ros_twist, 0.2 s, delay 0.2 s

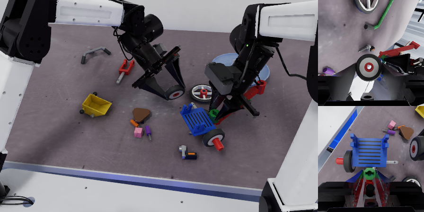R 245 -172 101, -13 37 -92, 84 53 10, 24. L 311 -62 106, -36 -69 -63, 7 -69 72, 56. Camera -250 -122 550, 74 13 -66, 17 -99 -1

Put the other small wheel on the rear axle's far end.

right_twist: {linear: {x: 0.000, y: 0.000, z: 0.000}, angular: {x: 0.00, y: 0.00, z: 0.00}}
right_gripper: {position: 0.010}
left_twist: {linear: {x: 0.016, y: -0.033, z: -0.032}, angular: {x: -0.31, y: 0.16, z: -0.06}}
left_gripper: {position: 0.042}
